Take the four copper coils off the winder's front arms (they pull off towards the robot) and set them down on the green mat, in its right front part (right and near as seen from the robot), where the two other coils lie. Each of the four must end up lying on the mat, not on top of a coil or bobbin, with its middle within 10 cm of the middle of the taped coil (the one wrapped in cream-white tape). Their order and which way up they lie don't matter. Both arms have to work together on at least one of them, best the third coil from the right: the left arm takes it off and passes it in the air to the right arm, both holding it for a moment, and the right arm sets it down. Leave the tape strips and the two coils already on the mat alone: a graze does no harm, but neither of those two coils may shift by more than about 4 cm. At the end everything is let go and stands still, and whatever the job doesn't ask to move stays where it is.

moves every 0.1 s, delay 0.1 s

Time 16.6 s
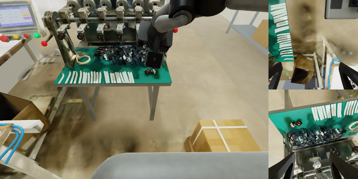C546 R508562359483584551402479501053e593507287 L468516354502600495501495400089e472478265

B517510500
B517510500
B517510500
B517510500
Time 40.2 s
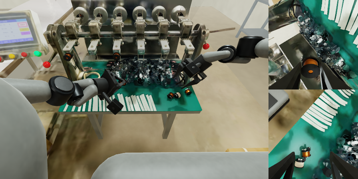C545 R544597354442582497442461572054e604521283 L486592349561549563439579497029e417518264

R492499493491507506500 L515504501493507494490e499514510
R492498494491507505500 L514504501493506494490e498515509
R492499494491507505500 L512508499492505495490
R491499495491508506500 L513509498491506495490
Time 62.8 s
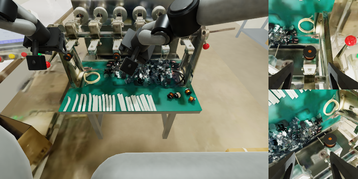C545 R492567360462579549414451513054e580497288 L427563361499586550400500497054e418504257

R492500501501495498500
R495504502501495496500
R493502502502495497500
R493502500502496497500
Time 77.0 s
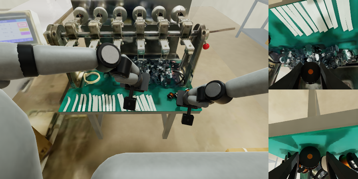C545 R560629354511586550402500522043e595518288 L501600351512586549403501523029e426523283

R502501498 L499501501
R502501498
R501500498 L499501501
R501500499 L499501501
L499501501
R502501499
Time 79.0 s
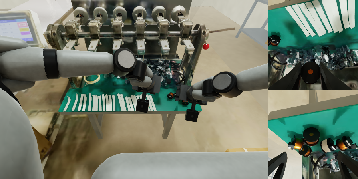C545 R561618352511586550402500521082e598511282 L513603351511586550403500522029e432528290

R507488496 L515504498
R506488496 L515504498
R505491497 L512503498
R507492497 L511503498
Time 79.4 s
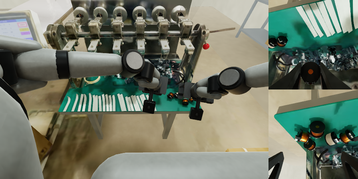C545 R563614351512586550402500522089e599508278 L519604351511586550403500523029e435531293

R510492495 L511504499
R513491495 L513504498
R512491496 L514504497
R511491495 L514504498
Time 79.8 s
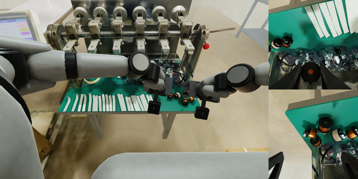C545 R568611349512586550403501522089e600505274 L523605351511586550403500523029e438533296

R511491495 L514504498
R511491496 L514504498
R507493498 L509503498
R507494497e507501489 L509503498
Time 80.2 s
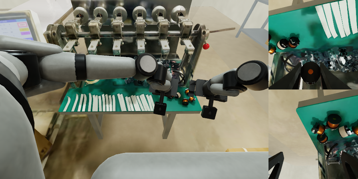C545 R572608348513586549403501523089e602503270 L529606351512586550403500523029e441535298

R508494496e507500487 L510503499
R513492496 L513503498
R513492496 L514503497
R512491497 L513504498
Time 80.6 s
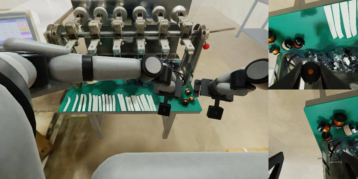C545 R576605346512586549403501523089e604503265 L533607350511586550403500523029e444537300

R512491497 L513504498
R512492496 L513504498
R509493497 L510502499
R509493497 L508503499
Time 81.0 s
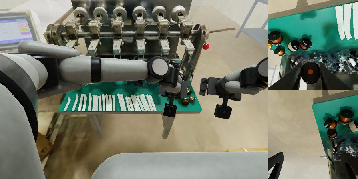C545 R580602345512586549403501523089e605501261 L537608350512586549403500523029e448539302

R511493496 L508504500
R513492496 L509505499
R513491496 L510505499
R514491497e505502485 L509505500500500501490
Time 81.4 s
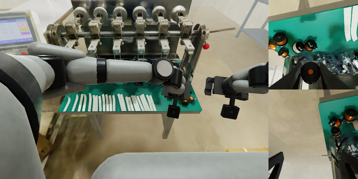C545 R584600343512586549402501522089e606500257 L541610349512586549403500523029e451540303

R514491497e506502485 L509505500
R513492497 L510504499
R507496495 L507503499
R508494497 L505505500
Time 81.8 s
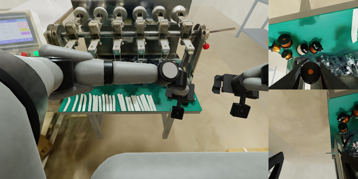C545 R590597342512586549403501523089e607500252 L544611349511587549403499523029e454542304

R510492497 L504508501
R512491496 L504510500
R514491496 L504509500
R514492496 L505508501
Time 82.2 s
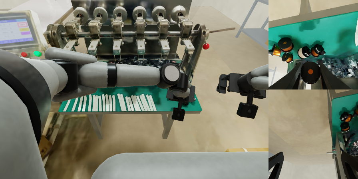C545 R593594340512586549402501522089e607500248 L545614349510587549403499522029e456544304

R513492496 L505508501
R513492496 L506509500
R510493497 L505507499
R505496499 L503509500
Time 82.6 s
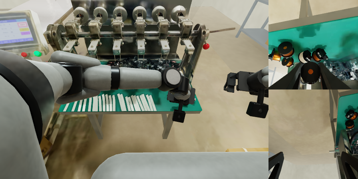C545 R598591339512586549402501522089e608499245 L547618350510587549402498522029e458546305

L502512501
L501516501
L502515501
L503512501
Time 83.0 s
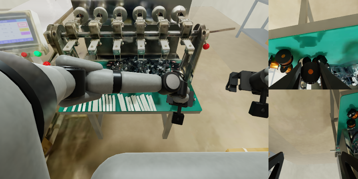C545 R599591339512586549403501522089e608499244 L547623350509587549402498522029e459549304

L502512500
L502513499
L502510499
L502506500
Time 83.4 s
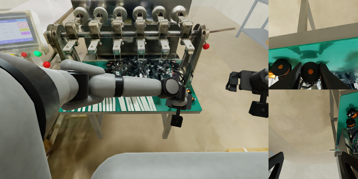C545 R599590339512586550402501522089e608499244 L547628350509587549402498522029e460551304

L503504501
L502504500500500499516
L501502499500501499516
L501500500500501499515
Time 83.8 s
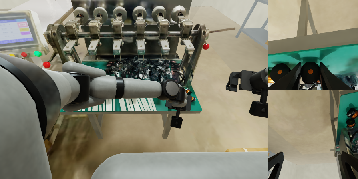C545 R599590339512586550402501522089e608499244 L547630350510587549402499522035e461552304

hold
hold
hold
hold
L501494500
